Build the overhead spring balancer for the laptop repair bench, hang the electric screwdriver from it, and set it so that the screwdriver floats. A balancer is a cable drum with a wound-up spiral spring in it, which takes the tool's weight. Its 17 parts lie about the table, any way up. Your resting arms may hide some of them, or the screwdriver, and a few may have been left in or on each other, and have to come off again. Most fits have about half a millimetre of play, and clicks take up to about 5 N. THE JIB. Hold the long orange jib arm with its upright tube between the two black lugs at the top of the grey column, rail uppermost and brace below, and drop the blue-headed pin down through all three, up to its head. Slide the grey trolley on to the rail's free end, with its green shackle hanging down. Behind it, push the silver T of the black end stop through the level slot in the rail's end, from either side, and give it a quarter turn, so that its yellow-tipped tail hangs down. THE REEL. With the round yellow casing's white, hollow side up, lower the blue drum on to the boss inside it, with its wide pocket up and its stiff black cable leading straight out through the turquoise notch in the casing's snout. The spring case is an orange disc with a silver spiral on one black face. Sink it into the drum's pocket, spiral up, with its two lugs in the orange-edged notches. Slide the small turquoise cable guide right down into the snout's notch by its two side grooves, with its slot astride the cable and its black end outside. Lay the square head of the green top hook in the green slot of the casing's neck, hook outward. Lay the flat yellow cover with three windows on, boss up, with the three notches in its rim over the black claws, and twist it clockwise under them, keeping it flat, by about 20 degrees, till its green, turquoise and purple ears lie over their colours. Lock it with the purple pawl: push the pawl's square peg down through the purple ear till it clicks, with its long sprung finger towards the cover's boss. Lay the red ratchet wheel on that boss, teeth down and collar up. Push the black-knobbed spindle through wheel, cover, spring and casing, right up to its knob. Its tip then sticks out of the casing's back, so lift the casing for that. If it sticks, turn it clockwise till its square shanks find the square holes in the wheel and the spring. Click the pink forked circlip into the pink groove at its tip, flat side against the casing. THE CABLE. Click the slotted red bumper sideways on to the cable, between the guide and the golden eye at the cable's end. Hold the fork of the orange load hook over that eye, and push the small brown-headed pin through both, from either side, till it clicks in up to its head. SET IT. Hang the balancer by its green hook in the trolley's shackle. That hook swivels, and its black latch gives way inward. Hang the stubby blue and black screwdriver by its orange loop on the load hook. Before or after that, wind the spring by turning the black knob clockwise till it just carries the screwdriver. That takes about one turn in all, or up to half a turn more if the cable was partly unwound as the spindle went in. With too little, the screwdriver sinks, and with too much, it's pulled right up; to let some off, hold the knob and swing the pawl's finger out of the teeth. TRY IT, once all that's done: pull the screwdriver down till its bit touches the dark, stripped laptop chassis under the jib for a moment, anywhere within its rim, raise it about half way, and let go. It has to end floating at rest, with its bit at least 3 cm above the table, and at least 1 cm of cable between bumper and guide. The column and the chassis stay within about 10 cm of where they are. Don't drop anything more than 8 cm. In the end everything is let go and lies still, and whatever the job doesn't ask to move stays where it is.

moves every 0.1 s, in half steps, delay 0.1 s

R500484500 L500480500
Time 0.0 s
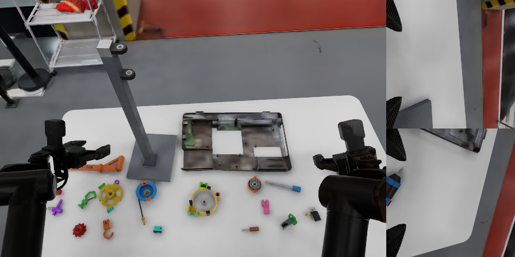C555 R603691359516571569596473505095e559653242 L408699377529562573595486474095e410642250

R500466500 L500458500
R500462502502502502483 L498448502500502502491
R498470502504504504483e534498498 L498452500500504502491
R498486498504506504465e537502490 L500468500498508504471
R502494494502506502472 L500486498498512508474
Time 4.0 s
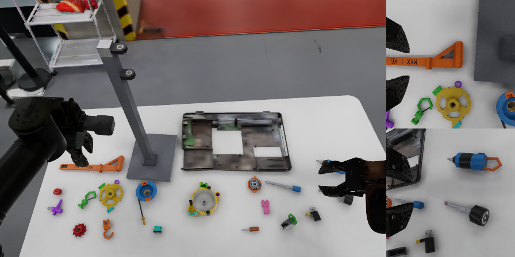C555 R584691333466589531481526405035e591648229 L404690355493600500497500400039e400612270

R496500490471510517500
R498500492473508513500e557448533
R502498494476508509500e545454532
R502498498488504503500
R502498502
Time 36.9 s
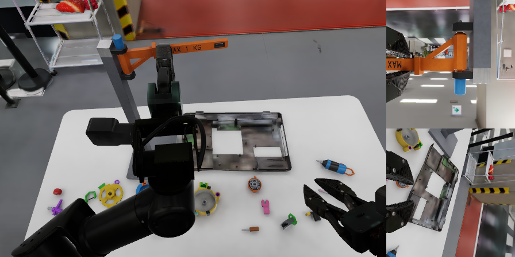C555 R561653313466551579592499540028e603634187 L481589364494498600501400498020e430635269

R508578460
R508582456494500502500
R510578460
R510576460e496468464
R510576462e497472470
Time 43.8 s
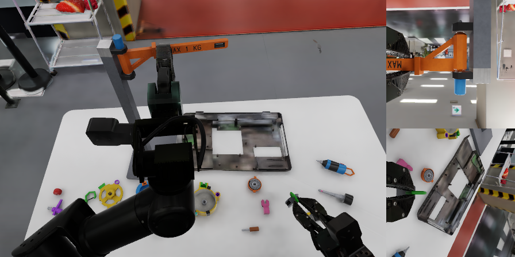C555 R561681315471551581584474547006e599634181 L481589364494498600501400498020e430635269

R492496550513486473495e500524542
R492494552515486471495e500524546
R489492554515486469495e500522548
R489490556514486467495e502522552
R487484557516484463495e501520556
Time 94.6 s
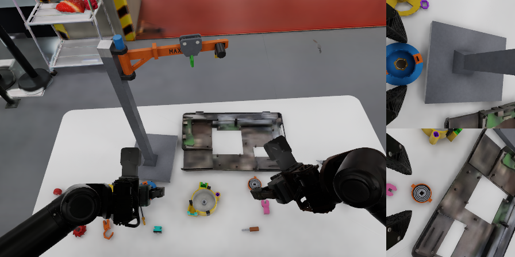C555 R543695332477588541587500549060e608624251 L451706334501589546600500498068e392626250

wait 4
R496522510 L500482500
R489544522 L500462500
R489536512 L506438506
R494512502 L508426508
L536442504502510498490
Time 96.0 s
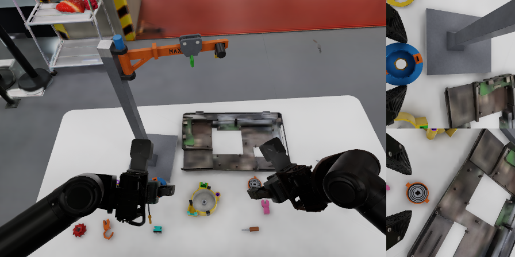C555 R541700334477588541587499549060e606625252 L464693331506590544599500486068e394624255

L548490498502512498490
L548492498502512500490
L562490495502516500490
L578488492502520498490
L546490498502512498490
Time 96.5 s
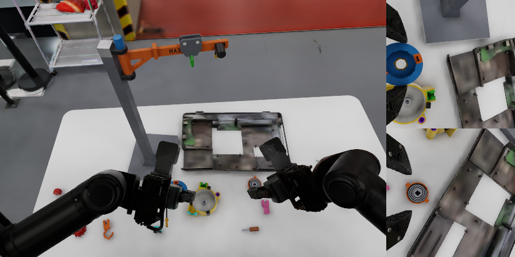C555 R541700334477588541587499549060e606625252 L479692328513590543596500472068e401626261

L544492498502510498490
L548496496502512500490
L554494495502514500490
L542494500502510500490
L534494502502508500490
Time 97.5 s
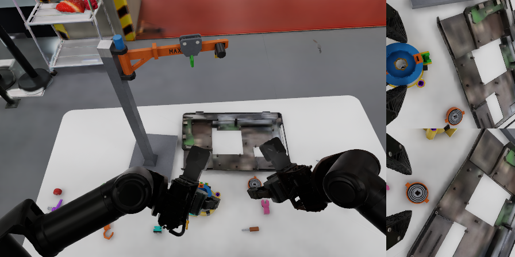C555 R541700334477588541587499549060e606625252 L496693325520589541590500457068e411628267

L512506501
L512504503500502500490
L508502502
L504496504e504506496
L502494506e502506496
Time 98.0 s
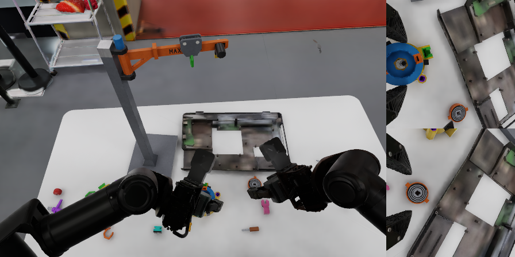C555 R541700334477588541587499549060e606625252 L498695324520589540590500456068e412629267

L502496506
L502496504
L502494504
L502496504
L502496502
hold
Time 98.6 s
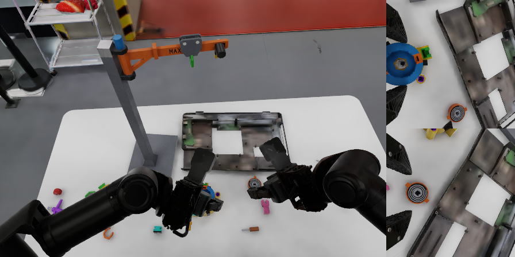C555 R541700334477588541587499549060e606626252 L498695325520589541590500456068e413630267

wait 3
R496514506500502502500
R493526512
R494524506
R494518506
R494516508
R494514508
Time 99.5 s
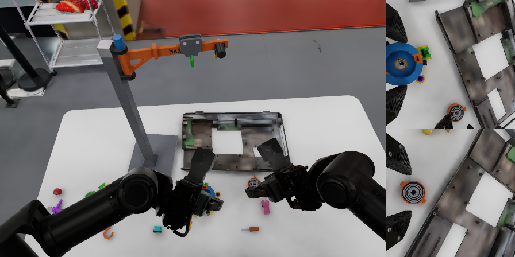C555 R540705337477588541587500549060e604627253 L499695325520589541590500456068e413630267

R496512506
R496512508
R496512506
R494512506
R498508504
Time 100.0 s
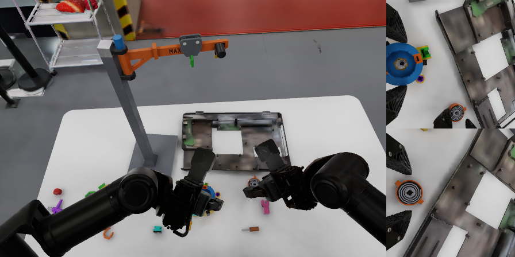C555 R539708338477588541587500549060e602628254 L499695325520589541590500456068e413630267

R498502502500500500460
R500500502500500500460
R500500502500500500460
R500500500500500498460
R500500500500500498460
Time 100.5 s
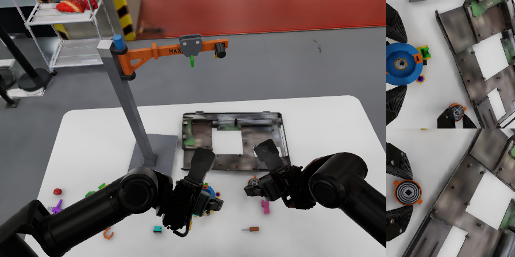C555 R539709339477588541587500548044e602628254 L499695325520589541590500456068e413630267

R498500500500500500460
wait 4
R500480500
R500460500
R498438502
R500430498
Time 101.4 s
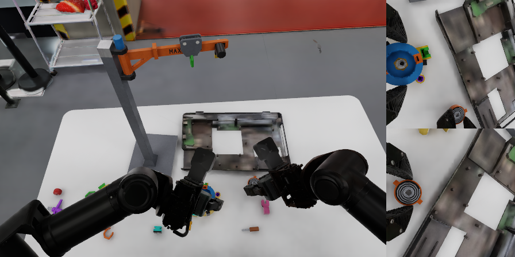C555 R538704337477589540587500548044e602628254 L499695325520589541590500456068e413630267

R489432469502498500490
R481434445502496500490
R475450433
R481464443500496500490
R486474453500496500490
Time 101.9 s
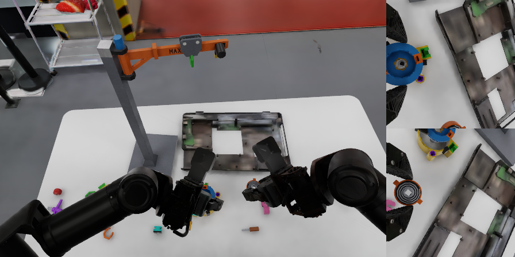C555 R534689327477588540587500550044e606626252 L499695325520589541590500456068e413630267

R490478463e519486489
R495488480e516486493
R499490482502496500490
R497486482
R497488482
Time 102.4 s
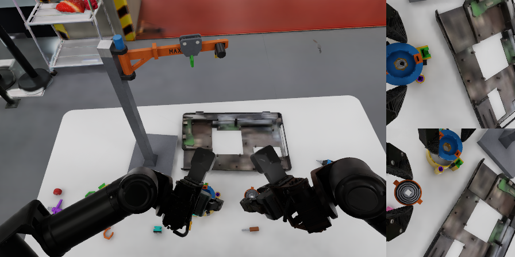C555 R532685319475588540585500552044e609624250 L499695325520589541590500456068e413630267

R497490486
R497490488
R497492488
R499492488
R499492488
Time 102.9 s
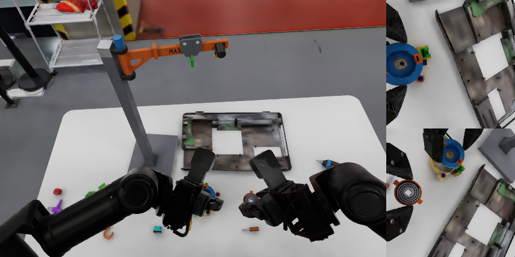C555 R530682315475588540585500553044e610624249 L499695325520589541590500456068e413630267

R498494492500498500490
R500496498
hold
R502498502
hold
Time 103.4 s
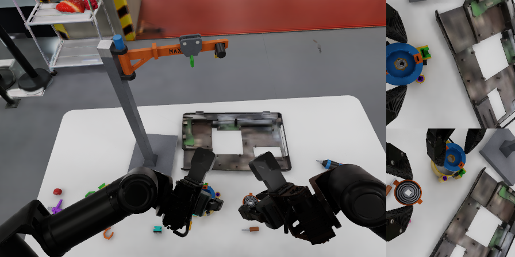C555 R530682314474588540585501553044e610623248 L499695325520589541590500456068e413630267

hold
L500506502502502498490
L500512502
L496520498
L498524496
L496526498500502502490
L498524498
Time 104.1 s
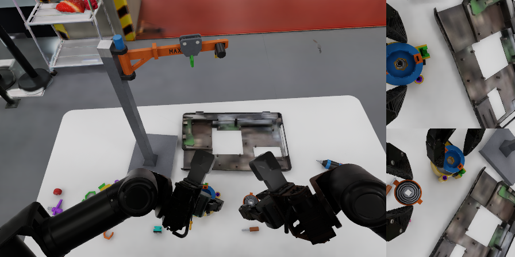C555 R530682314474588540585501553044e610623248 L499697326521588542589500455068e413630266

L498522496
L498520494
L498514496
L498516496
L498518496
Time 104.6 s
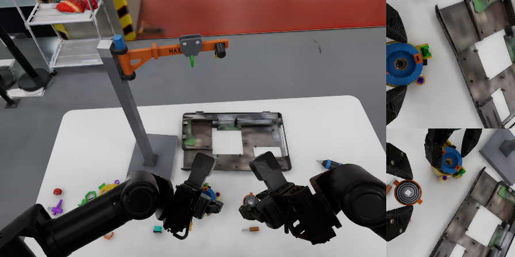C555 R530682314474588540585500553044e610623248 L499700326521588542589500454068e413631265

L498516496
L498514496
L498514498
L496514496
L494514494
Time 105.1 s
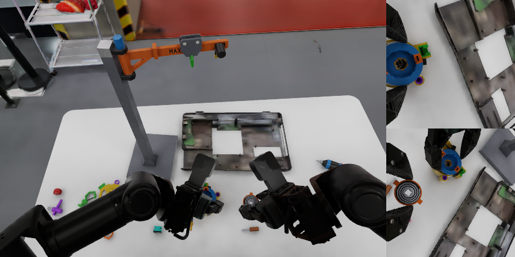C555 R530682314475588540585500553044e610623248 L499702326522588543589500454068e413632265

L494514492
L494514492
L494514492
L494514492
L494514492
L494514492
L494514492
L494514492
L494514492
L494514492
L494514492
L494514492498500502514
L494514492498500502509
L494514492498500502507
L496504498
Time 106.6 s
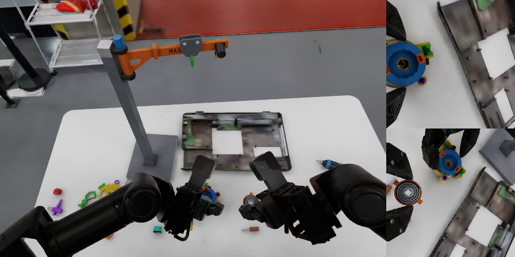C555 R530682314475588540585500553044e610623248 L499703325521588542589500454075e413632265

hold
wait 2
L500496500
L500492500
L502482502
L502474504
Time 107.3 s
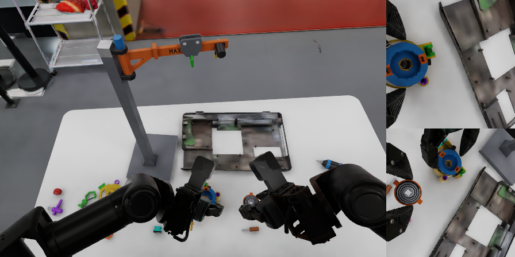C555 R530682314475588540585500553044e610623248 L498703325521589541589500454076e413632265

L502478506
L500490504
L500496502
L500496502
L500496502
L500496502
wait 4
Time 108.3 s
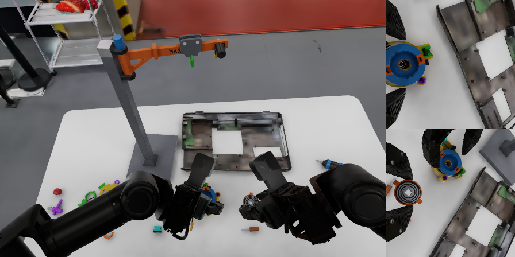C555 R530682314475588540585500553044e610623248 L499700325521588542589500454076e413631265

hold
L502504502
L504506504
L506508504498502500500
L508510502
L504506502500500500460
L502504500500500500460
L500504498500500500460
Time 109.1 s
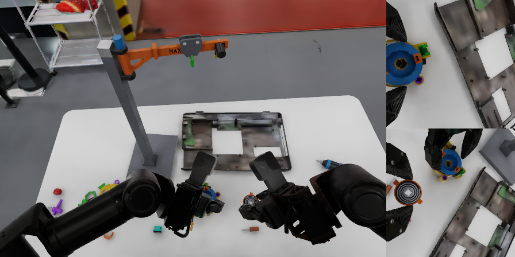C555 R530682314475588540585500553044e610623248 L500701326522589541589500454069e414631266

L500504498500500500460
L500504498500500500460
L500504498500500500460
L500504498
L500504498
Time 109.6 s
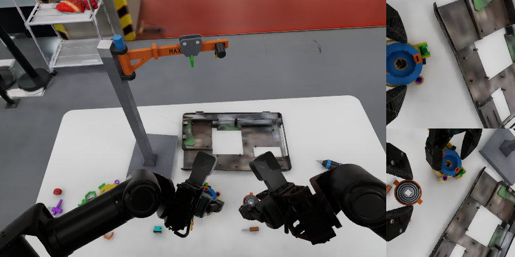C555 R530682314475588540585500553044e610623248 L500701326522588542589500454068e414631266

L500504498
L500504498
L500502498
L500502498
L500504498
L500504498
L500502498
L500502498
L500502498
L500502498
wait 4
L498502498
L498500496
L496500494
L494498492496500502490
L492498494
L490498500
L492498502
L494498502
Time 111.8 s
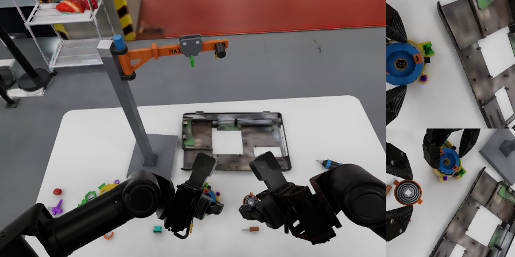C555 R530682314475588540585500553044e610623248 L499701325521589540589499454068e414631266

L496498502
L496498502
L496498502
L496498502
L496498504
L498498502
hold
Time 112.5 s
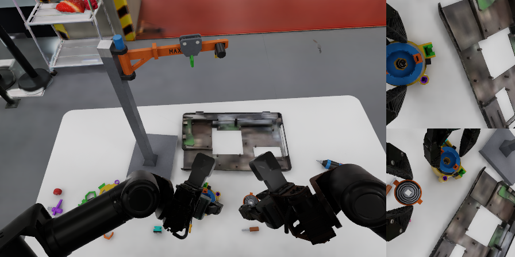C555 R530682314475588540585500553044e610623248 L499701324521589540589500454068e413631266

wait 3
L502498504
L502496506502500498490
L502498506
L502502504
hold
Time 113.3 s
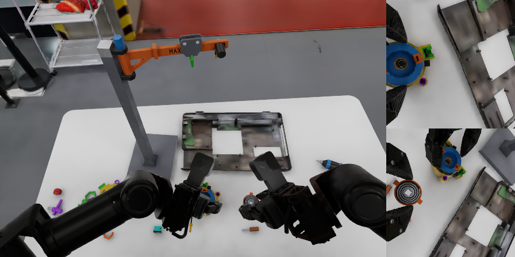C555 R530682314475588540585500553044e610623248 L498701325521589541589500454068e413631265

L502502500
L502502498
L502502496
L504502498
L504500500
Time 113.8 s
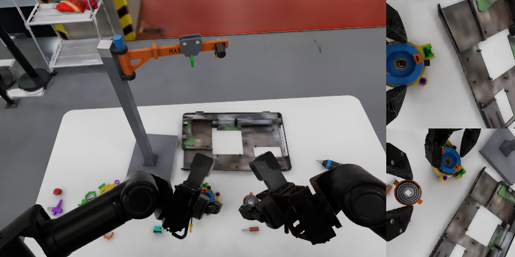C555 R530682314475588540585500553044e610623248 L498702325521589541589499454068e413631265

L504500502
L502500504
L504500502
L504500502
L504500500
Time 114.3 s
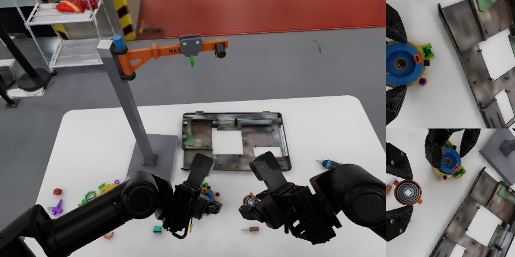C555 R530682314475588540585500553044e610623248 L498702325521589540589500454068e413631265

L504498500
L504498500
L504498500
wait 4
L500500502
L500504502
L500504500500500500514
L500502500500500500509
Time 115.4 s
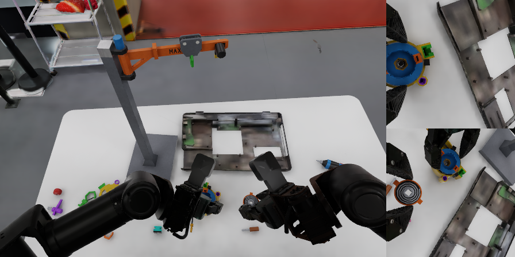C555 R530682314475588540585500553044e610623248 L499703325522589541589500454068e413631265

L498502500500500500507
hold
hold
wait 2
L500496500
L500490498
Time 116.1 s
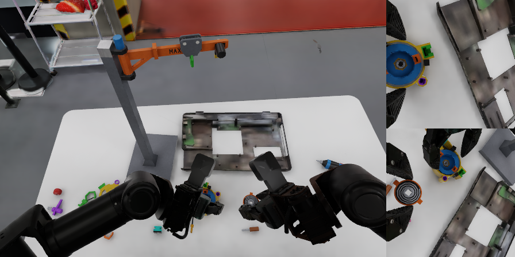C555 R530682314475588540585500553044e610623248 L499703326522589541589500454075e413631265

L500482500
L500476504
L500484504
L500492502
hold
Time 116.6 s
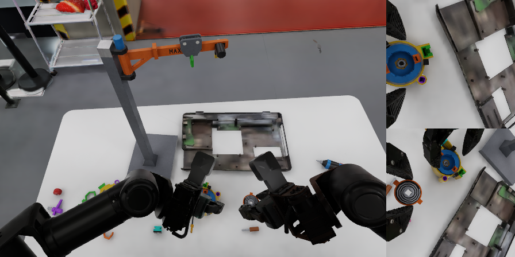C555 R530682314475588540585500553044e610623248 L499700325522589541589499454075e413631266

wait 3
L500478502
L500460502
L496452500502498500493
L490456494502496500493
L477478483502492498475
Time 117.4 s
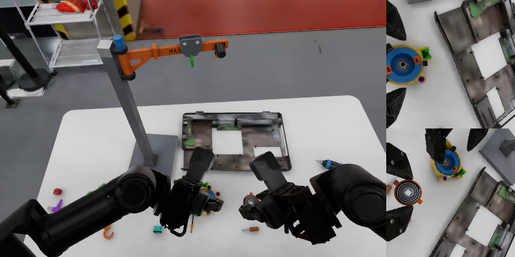C555 R530682314475588540585500553044e610623248 L498692324521589541589500455073e411629266

L465496474504488498478
L452514460506484500474
L450518454506482498484
L460518460504486498491
L458516460504486498500
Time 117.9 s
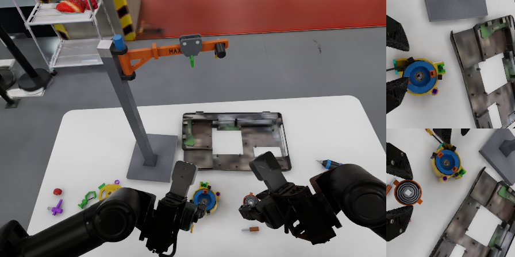C555 R530682314475588540585500553044e610623248 L488692317516586548594501467042e401631256

L452516456506484498500
L444522449506482500500
L466516464502490500500
L466514462502490498500
L458512464506486496500
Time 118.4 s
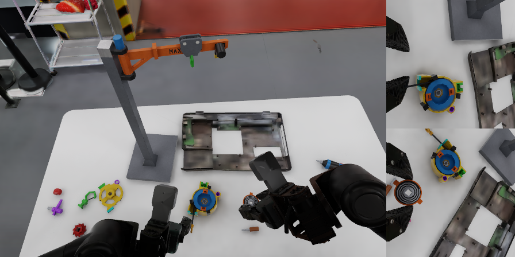C555 R530682314475588540585500553044e610623248 L477695309510583555598502479041e392632243

L454520456504486498500
L464516462504488500500
L483512473
L487510479500496498500
L483506483502494498500
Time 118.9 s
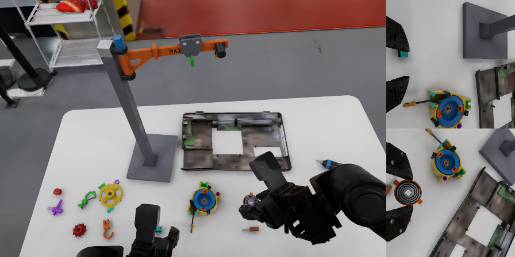C555 R530682314475588540585500553044e610623248 L468697302506580559599501489041e386629233

L481508479502494500500
L487508481
L487508483500496500500
L489506487
L491508486500496498500
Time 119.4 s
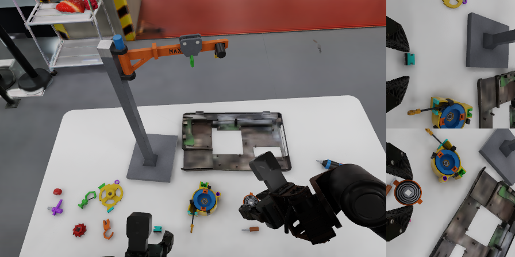C555 R530682314475588540585500553044e610623248 L464698299504579561600501493041e384628229

L489506487
L493506488500498500500
L496504494
L502504494
L502502496
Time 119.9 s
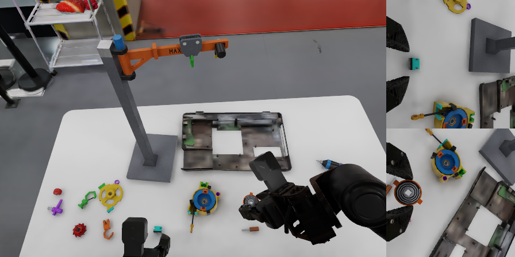C555 R530682314475588540585500553044e610623249 L462699297502579562600500496041e383626227

L502502496
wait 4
R488506507e488508509
R457518524500502502490e459528528
R412532540500504504490e422546548
R376540544e393552561
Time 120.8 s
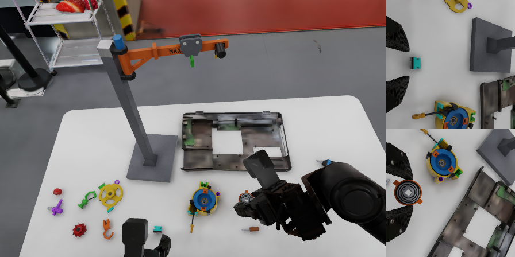C555 R525684318475588540585500552044e605626252 L462699297503579561600500496041e383627227

R360536535498498500490e379544564
R373524524e389528553
R409510514502496498490e424514534
R460502506e467504514
R490498504
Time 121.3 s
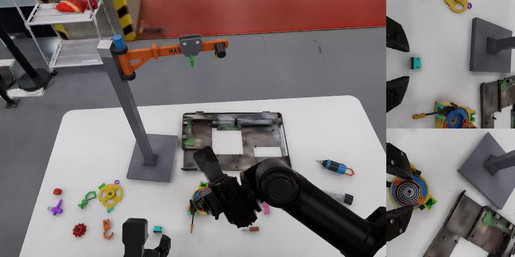C555 R498692324475588540585500553044e582635263 L462699297503579561600500496041e383627227

hold
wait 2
R500510502
R500518502
R498522496
R498520496
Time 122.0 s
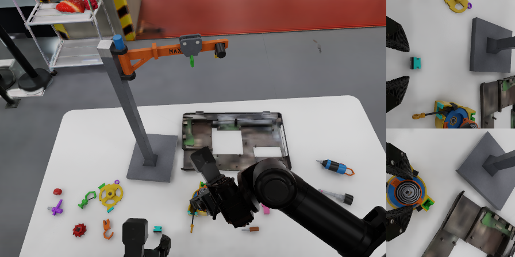C555 R498693325476588541585499553044e581635263 L462699297503579561600500496041e383627227

R498518496
R500516498
R498516498
R500514498
R498508496
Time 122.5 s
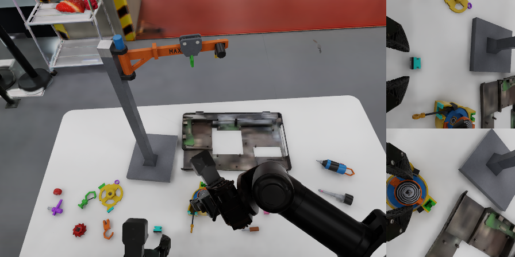C555 R498697325476588541585499553044e581636262 L462699297503579561600500496041e383627227

R498504496
hold
hold
R500506498
R500510498498500500490
R500514496496500500490
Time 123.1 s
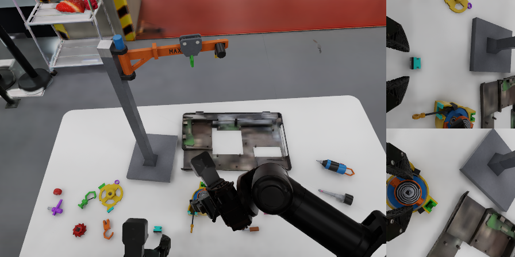C555 R498698324476588540585500553044e581636262 L462699297503579561600500496041e383627227

R500514496
R500510498
R500508498
R500506500
R500504500
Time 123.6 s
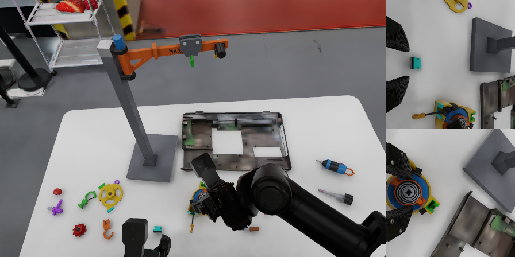C555 R498701324476589539585500553044e581637262 L462699297503579561600500496041e383627227

R498502500
R496502498
R498502496
R500504496
hold
R502504500
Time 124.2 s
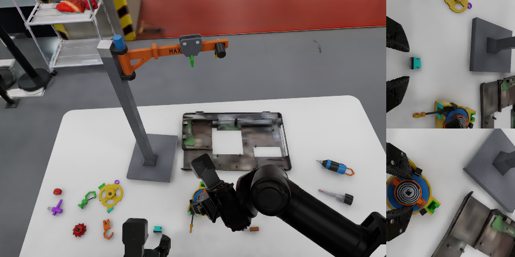C555 R498701324476589539585500552044e581637261 L462699297503579561600500496041e383627227

hold
R500504500
hold
hold
hold
